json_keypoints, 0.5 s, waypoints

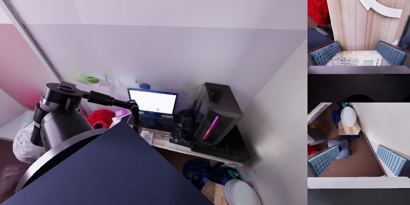R 352 -492 500, 1 -2 -100, 0 -100 2, 84. L 363 470 3, 0 1 -100, 85 52 0, 84. Base. Head 43 43. Camera 94 42 867, 55 50 -67, 68 -74 0
{"right": {"points": [351.2, -489.7, 620.1, 352.0, -440.1, 499.0, 352.4, -544.5, 501.2]}, "left": {"points": [363.7, 468.8, 123.4, 408.1, 496.7, 3.5, 318.9, 442.5, 3.3]}, "base": [0.0, 0.0, 0.000], "head": [0.751, 0.748]}

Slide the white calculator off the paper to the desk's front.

{"right": {"points": [351.0, -489.9, 620.2, 351.9, -440.3, 499.1, 352.4, -544.6, 501.3]}, "left": {"points": [360.9, 470.6, 140.3, 405.4, 498.5, 20.4, 316.2, 444.3, 20.1]}, "head": [0.750, 0.749]}
